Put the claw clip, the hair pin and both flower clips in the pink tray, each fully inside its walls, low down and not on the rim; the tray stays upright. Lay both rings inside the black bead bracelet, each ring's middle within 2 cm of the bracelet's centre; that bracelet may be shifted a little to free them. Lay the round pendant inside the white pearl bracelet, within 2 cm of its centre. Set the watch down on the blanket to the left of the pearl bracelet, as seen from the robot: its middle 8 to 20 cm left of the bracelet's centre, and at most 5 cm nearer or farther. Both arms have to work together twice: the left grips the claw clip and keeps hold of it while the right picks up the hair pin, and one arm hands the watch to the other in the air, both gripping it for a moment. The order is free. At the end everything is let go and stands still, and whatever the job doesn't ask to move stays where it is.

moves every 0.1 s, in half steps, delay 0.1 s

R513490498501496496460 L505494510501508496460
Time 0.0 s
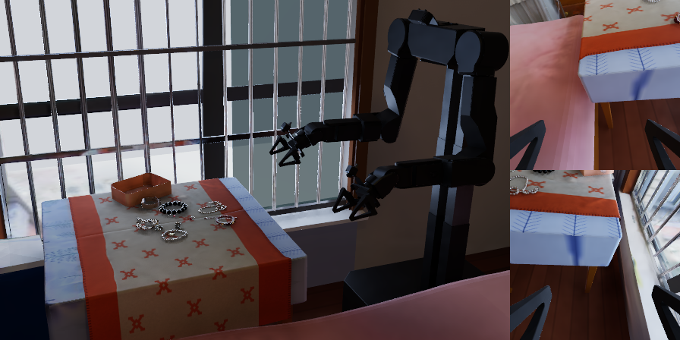C519 R515676772418553480468487594099e623653819 L561675643424552461465517592099e674653679

R524476494501490492460 L508486518503514492460
R539454491501484490460 L517468523500520489460
R550442492505480487469 L523462531501526485473
R532450492502486494485 L515470522500518494489
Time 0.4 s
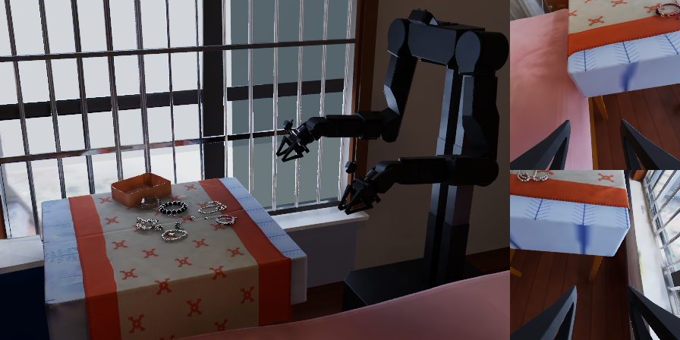C519 R523673771428565475458489590037e624653822 L563672649425561475481516597040e675651675

R531448492501486496500 L514470520500518494500
R547452487503480486500 L520476535503524486500
R537448492503484492500 L516470521499520491500
R539446493503484492500 L515468524501520492500
